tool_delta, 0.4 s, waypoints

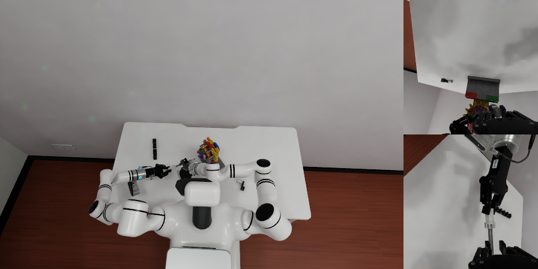R -127 1209 503, -49 77 40, -31 -59 75, 22. L -204 1235 493, 84 43 33, -45 19 87, 18. Camera 1373, -1 87 50, 100 2 0

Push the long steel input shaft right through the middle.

R494540499499497446501 L500500500500500500482
